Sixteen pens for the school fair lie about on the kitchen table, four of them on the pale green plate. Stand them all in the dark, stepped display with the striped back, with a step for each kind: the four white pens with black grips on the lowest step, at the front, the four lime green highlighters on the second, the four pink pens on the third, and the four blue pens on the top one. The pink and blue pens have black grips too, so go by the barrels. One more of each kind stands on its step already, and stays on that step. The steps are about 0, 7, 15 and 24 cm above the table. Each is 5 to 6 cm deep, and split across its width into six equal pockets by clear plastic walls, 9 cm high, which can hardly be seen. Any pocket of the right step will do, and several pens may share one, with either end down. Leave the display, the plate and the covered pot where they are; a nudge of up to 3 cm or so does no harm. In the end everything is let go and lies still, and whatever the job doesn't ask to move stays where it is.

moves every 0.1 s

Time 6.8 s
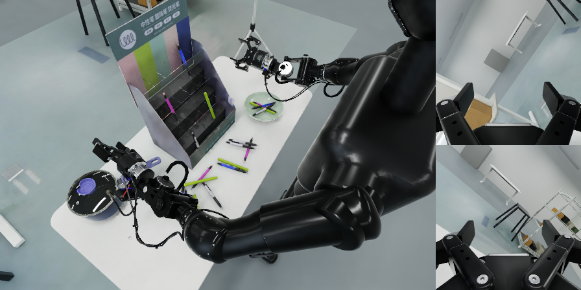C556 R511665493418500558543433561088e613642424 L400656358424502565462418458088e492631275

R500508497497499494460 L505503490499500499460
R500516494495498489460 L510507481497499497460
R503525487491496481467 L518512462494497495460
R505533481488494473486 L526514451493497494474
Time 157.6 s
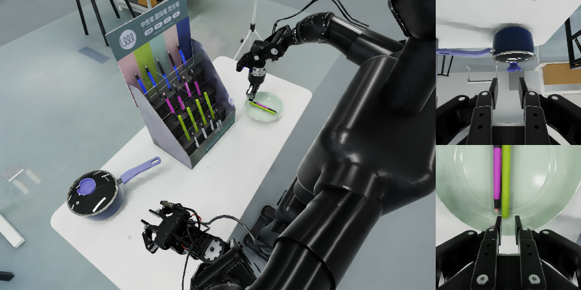C556 R534707454495600501451499413020e573601425 L443668298424548545552502586030e499582239

hold
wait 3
R501503500
R501506499
R501507499
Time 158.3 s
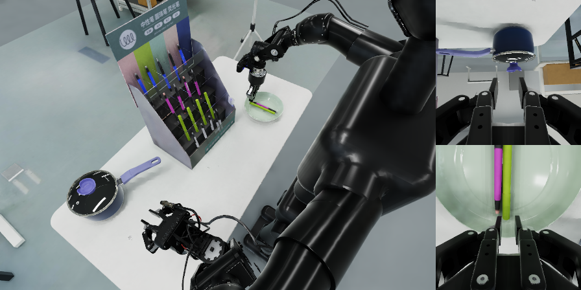C556 R534708454496600501451499413020e573602425 L443668298424548545552502586030e499582239

R500507499
R499508500
R500507500
R501507499
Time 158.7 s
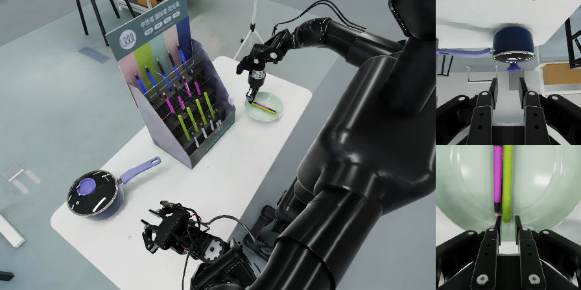C556 R534711454495600501451499413020e573605425 L443668298424548545552502586030e499582239

R500507499
R499507499
R500506499
R501505497
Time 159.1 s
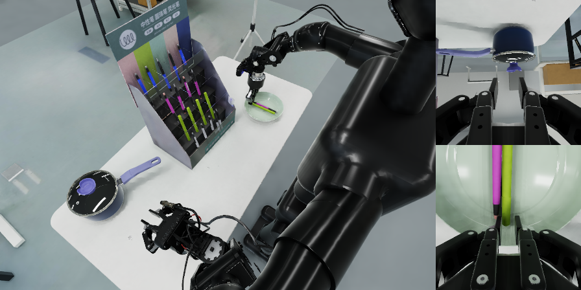C556 R534713454495600501451499413020e573607424 L443668298424548545552502586030e499582239

R502504495
R502504493
R500500500
R500500500500500500500
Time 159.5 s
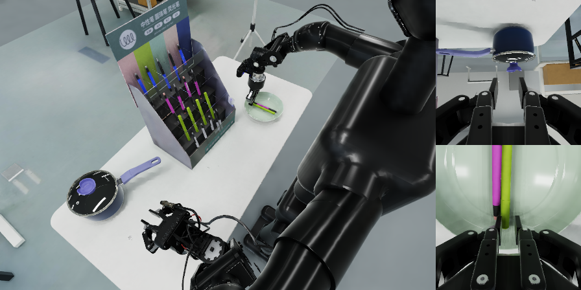C556 R535714453495600502451499413020e573607424 L443668298424548545552502586030e499582239

hold
R500500498
hold
hold
R499500498499502500495
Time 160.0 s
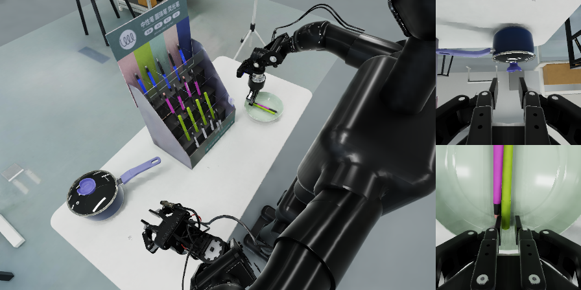C556 R535714453496600502451499413019e573607424 L443668298424548545552502586030e499582239

R499500496499503500495
R500501495
R501502492
R503503493
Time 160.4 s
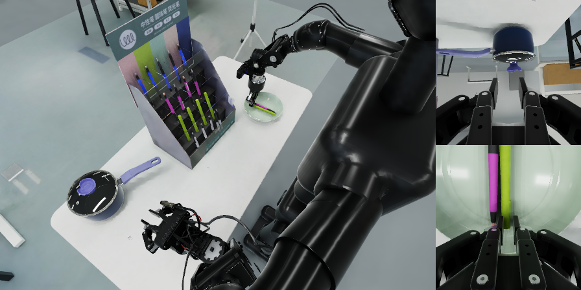C556 R535715451496600502449499414015e573606424 L443668298424548545552502586030e499582239

R504503495
R504503497
R502501498
hold
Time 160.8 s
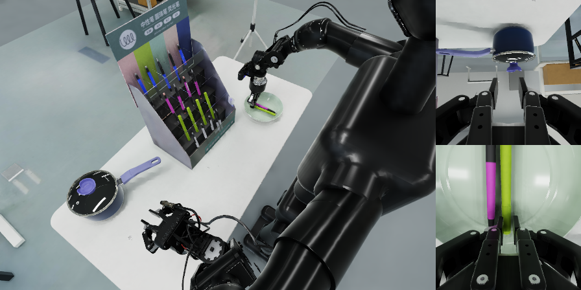C556 R536715450496600501449499414015e573606425 L443668298424548545552502586030e499582239

hold
hold
hold
R500500501500501500486
R501501501500501500486
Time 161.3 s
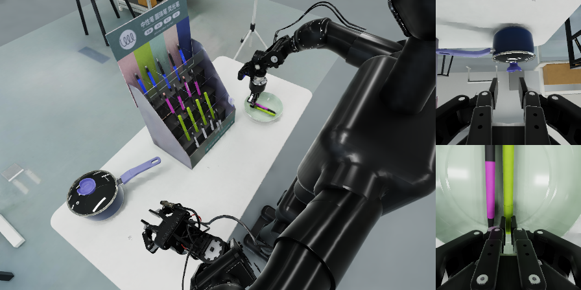C556 R536715450496600501448499414009e573605425 L443668298424548545552502586030e499582239

R501497500500500500492
R501493500500500500492
R500493501500500500492
R500492501
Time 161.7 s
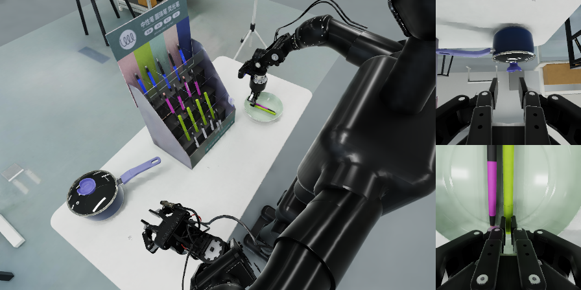C556 R536713450495600501448499414009e573603425 L443668298424548545552502586030e499582239

R501491500
R501493500
R501493500
R501492500
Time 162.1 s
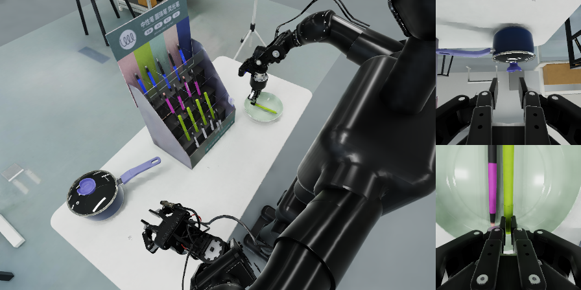C556 R536710450495600501448499414009e574600426 L443668298424548545552502586030e499582239

R501493501
R501497501
hold
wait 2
R495487498500498506492
